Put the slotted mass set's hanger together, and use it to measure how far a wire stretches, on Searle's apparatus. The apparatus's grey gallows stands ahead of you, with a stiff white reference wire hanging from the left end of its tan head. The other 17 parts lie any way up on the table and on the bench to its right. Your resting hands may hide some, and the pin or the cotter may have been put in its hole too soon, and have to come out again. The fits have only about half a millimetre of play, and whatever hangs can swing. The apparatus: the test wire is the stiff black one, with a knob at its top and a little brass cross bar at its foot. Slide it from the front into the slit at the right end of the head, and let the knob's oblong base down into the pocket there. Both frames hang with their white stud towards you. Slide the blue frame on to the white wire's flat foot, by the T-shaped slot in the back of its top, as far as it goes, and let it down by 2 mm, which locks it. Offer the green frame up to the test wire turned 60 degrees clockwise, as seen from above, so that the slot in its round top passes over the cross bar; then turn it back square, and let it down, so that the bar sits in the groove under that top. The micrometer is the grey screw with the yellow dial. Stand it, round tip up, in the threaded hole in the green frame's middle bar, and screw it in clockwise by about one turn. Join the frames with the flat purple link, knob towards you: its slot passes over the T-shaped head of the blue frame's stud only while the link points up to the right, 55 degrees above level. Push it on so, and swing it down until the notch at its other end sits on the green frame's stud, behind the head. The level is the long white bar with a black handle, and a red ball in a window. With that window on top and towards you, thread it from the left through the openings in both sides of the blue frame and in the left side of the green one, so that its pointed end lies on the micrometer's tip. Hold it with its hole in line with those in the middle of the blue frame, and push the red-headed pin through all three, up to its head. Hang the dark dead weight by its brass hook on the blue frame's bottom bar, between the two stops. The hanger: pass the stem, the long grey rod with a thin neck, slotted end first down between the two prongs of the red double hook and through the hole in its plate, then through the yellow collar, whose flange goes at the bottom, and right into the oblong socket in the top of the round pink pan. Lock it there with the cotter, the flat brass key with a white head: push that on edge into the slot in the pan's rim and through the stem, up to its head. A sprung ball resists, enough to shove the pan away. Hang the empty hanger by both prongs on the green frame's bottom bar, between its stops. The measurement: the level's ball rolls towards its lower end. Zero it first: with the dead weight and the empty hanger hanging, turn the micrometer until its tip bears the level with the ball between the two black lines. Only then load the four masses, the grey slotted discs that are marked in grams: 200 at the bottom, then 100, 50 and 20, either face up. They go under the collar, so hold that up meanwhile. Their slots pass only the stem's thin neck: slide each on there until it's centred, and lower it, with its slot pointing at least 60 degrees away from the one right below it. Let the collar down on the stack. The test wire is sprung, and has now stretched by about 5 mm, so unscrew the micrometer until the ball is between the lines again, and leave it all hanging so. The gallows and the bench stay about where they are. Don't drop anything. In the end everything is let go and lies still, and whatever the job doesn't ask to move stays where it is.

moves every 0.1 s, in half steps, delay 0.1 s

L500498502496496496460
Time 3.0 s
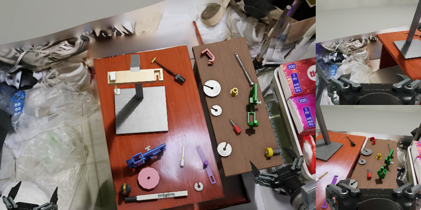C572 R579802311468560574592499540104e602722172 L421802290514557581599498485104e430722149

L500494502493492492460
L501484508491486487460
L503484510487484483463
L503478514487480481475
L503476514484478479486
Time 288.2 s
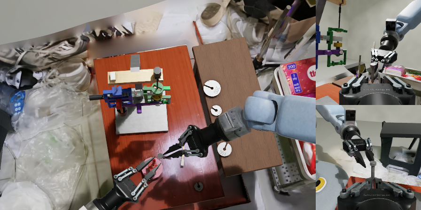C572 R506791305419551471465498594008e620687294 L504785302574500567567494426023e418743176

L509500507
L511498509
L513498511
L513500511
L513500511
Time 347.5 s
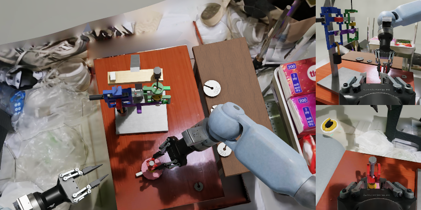C572 R497822304435571473461499592026e606743260 L467796297583525551552501415032e372698229

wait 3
R500496498
R502494498498500498490
R502492498
R500492500
R500492500
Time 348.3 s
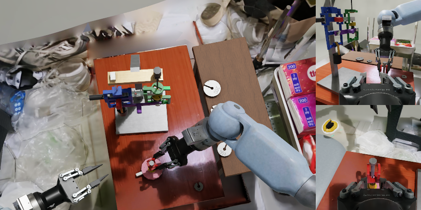C572 R498821303435571472461500592026e606743260 L467796297583525551552501415032e372698229

R500490500
R500488502
R498488502
R500486502
R500486500
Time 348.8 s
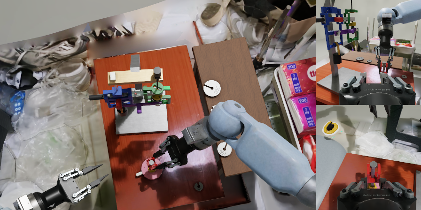C572 R498818303435571472461501592026e607742260 L467796297583525551552501415032e372698229

R500492502
hold
hold
hold
R500496500
R500490500
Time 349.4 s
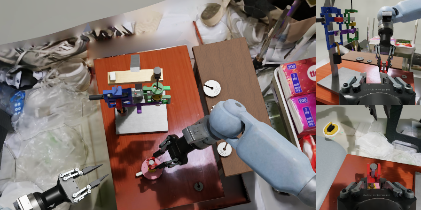C572 R498817304435571472461500592026e608742260 L467796297583525551552501415032e372698229

R500488500
R500488500
R500482500
R500474502
R500470502
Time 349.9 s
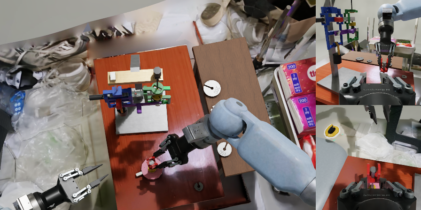C572 R498813303436571472461501592026e609741261 L467796297583525551552501415032e372698229

R500472500
R498478500
R498484500
R500486500
R500484500e511488507
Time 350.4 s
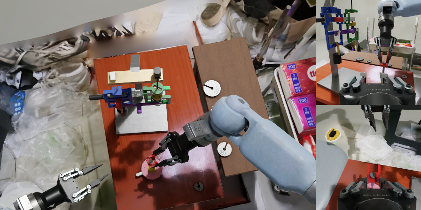C572 R498808304436571472461501592026e610739261 L467796297583525551552501415032e372698229

R498480502e511486509
R498480500
R496480498
R498480498
R498488500
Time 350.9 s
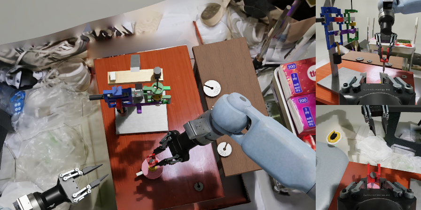C572 R498804304436571472461501592026e612737262 L467796297583525551552501415032e372698229

R498494502
hold
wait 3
R504498502500506504490
R512496505500512506490
R523500508500516506490
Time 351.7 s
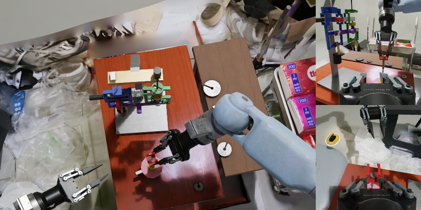C572 R498802304434570474464500593026e613737261 L467796297583525551552501415032e372698229

R523496510500518506490
R523498508500520506490
R523498508501520508490
R523498508501520508490
R523498510500520506490
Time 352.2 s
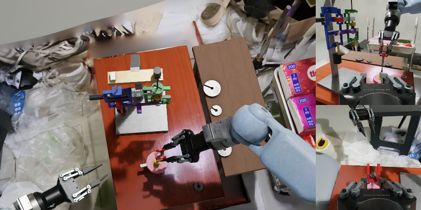C572 R504801307426566487481498598026e620734251 L467796297583525551552501415032e372698229

R521498509500520506490
R519498509500520506490
R517498507500520506490
R517498509501520508490
R515498509500520506490
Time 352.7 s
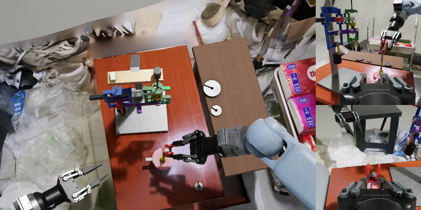C572 R509800311421561501499497600026e625731242 L467796297583525551552501415032e372698229

R515500511500522506490
R511498511500520506490
R511502509498520506490
R509500513498520506490
R507500512498520504490
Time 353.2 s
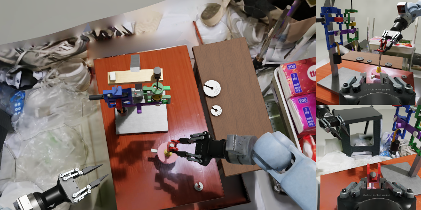C572 R512800314420557516518497598026e627730233 L467796297583525551552501415032e372698229

R507500514500522504490
R505498514500522504490
R507500514498520504490
R505500518498520504490
R507502520498522504490
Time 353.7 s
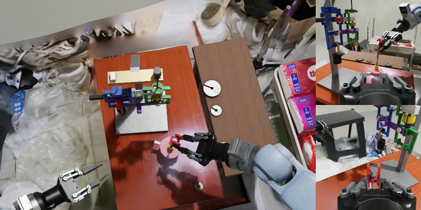C572 R514800319422555531537499593026e626731226 L467796297583525551552501415032e372698229

R505502518498522504490
R505502518498520502490
R503500518496520502490
R503498520496522502490
R501498520498522500490
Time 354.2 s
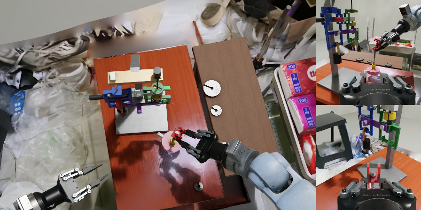C572 R516801324429554545554502584026e622734220 L467796297583525551552501415032e372698229

R497498518496520498490
R493494517496520498490
R489490517496520498490
R487490513496518496490
R485488513496518494490
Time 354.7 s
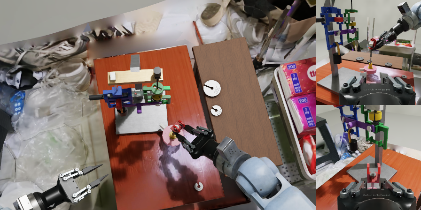C572 R516801329440558555569504572026e615740216 L467796297583525551552501415032e372698229

R479484514495518492490
R475482510493516492490e465528513
R473480510493516492490e465528521
R475482510495516490490
R471482508495516490490
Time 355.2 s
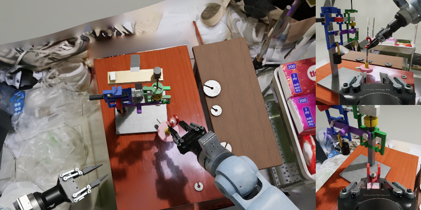C572 R512799332455566560581503559026e607747219 L467796297583525551552501415032e372698229

R475484510495514490490e533486616
R475484514497514492490e507496598
R475488514500516496490
R479494516500518498490
R488502507498512500490e482510523
